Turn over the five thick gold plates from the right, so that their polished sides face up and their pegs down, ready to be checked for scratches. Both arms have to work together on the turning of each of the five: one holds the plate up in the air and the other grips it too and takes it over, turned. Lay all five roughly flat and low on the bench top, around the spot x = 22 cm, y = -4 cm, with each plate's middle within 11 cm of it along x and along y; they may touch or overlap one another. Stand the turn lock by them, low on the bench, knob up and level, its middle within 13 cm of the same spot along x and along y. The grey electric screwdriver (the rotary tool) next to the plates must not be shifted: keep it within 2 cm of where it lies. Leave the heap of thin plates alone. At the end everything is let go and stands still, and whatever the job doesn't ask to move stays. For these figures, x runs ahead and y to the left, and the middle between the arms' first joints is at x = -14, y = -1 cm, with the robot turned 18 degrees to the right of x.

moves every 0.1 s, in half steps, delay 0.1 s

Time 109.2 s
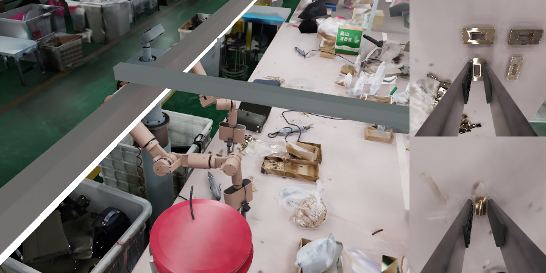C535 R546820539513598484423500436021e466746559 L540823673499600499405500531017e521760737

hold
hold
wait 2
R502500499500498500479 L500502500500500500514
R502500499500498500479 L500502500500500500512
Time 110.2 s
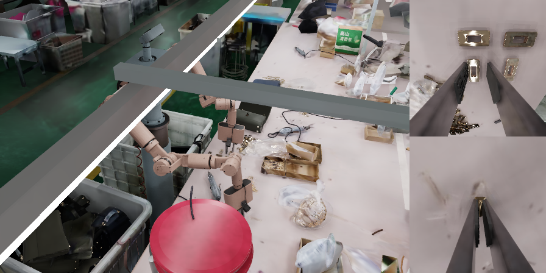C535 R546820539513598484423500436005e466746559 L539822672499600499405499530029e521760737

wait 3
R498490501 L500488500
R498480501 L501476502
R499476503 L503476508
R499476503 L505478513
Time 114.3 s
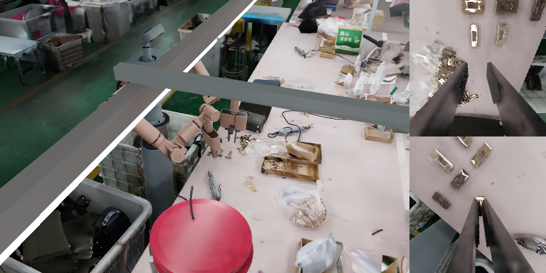C535 R517813653518598510546501411005e461761596 L542809685498600499405498531029e526758745

R499510498
R500510500
R500510500e506494487
R499510498e507492485
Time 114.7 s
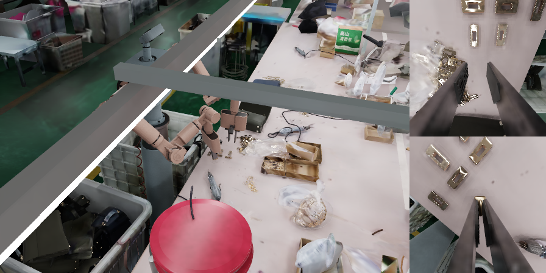C535 R517816652518598510546501411005e461762595 L542809685498600499405498531029e526758745

R501508497
R499508498
R500506500
R500504500
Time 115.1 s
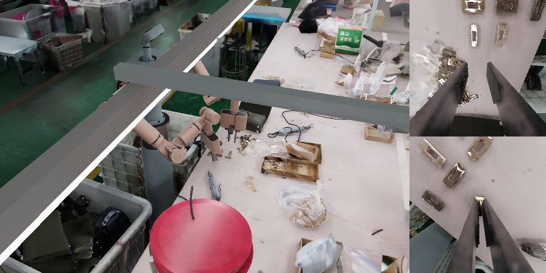C535 R517817652518598510546500411005e461761593 L542809685498600499405498531029e526758745

R500504500
R500506500e507492489
R499506498e506492487
R501504497
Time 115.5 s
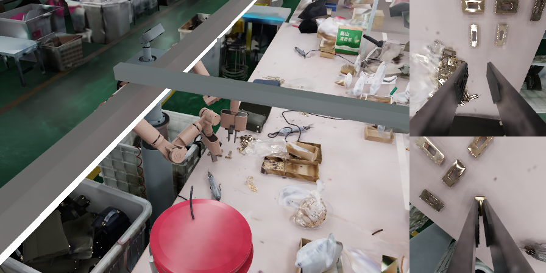C535 R517819652518598510546501411005e461761592 L542809685498600499405498531029e526758745

R500504500
R500504500
R500506500
R500506500
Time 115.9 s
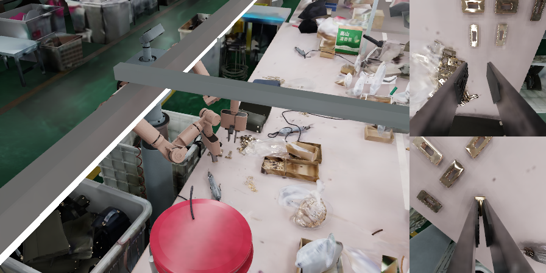C535 R517819652518598510546500411005e462761592 L542809685498600499405498531029e526758745

R499506498
R499504498e507492489
R500504500e507490491
hold
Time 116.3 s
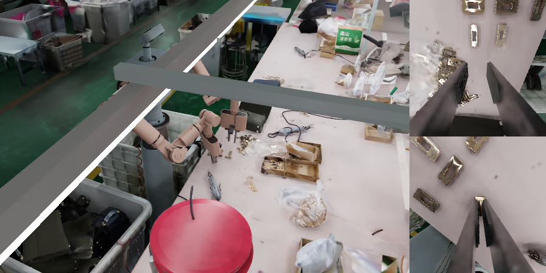C535 R517821652518598510546500411005e462761591 L542809685498600499405498531029e526758745

hold
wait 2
R500500500500500500523
R500500500500500500523
R500500500500500500509
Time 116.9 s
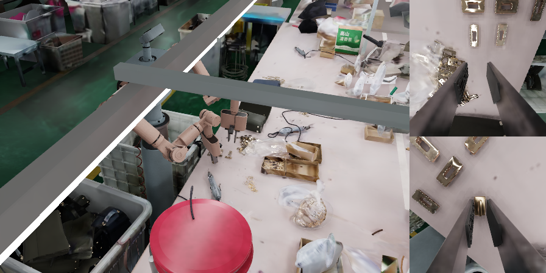C535 R517821652518598510546500411022e462760590 L542809685498600499405498531029e526758745

hold
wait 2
R500488500
R500476500
R499474498
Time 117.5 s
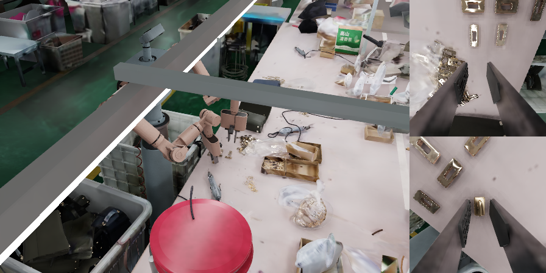C535 R517820651518598509546500411027e462760590 L542809685498600499405498531029e526758745

R498474494
R497476491
R497476486
R496478482
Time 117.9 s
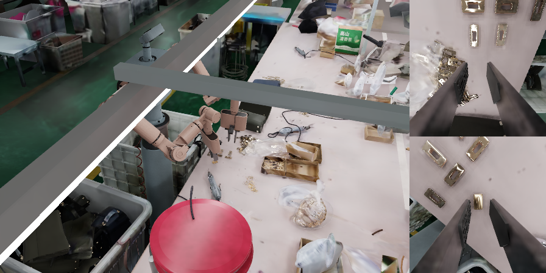C535 R516814650518598510546500411027e464758589 L542809685498600499405498531029e526758745

R496480482e508486476
R496480482e510486475
R497480480
R498490488
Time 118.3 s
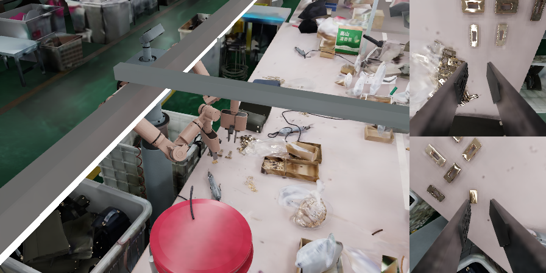C535 R516810647518598510546500411027e465756585 L542809685498600499405498531029e526758745

R499498496
hold
hold
hold
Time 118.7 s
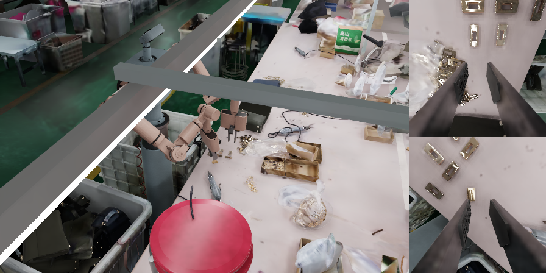C535 R515809646518598510546500411027e465756584 L542809685498600499405498531029e526758745

hold
hold
hold
hold
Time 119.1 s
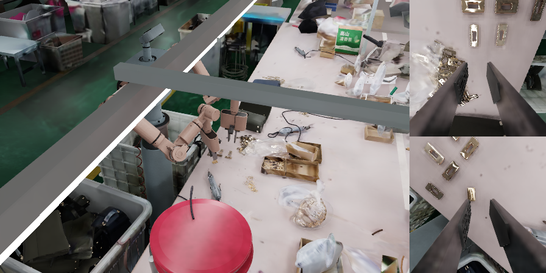C535 R515809646518598510546500411027e465756584 L542809685498600499405498531029e526758745

hold
hold
hold
hold
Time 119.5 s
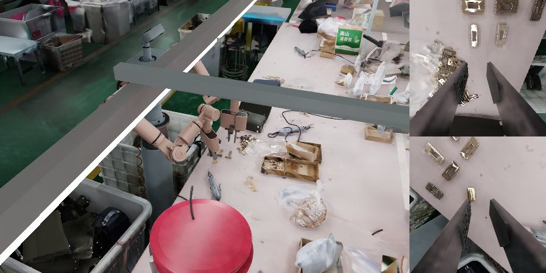C535 R515809646518598510546500411027e465756584 L542809685498600499405498531029e526758745

hold
hold
hold
hold
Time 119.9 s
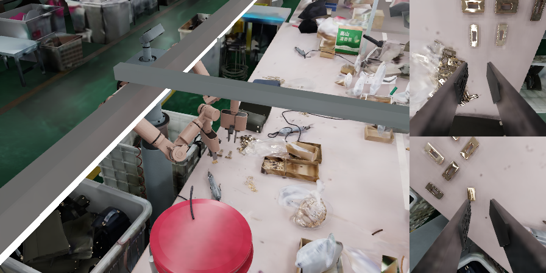C535 R515809646518598510546500411027e465756584 L542809685498600499405498531029e526758745

done
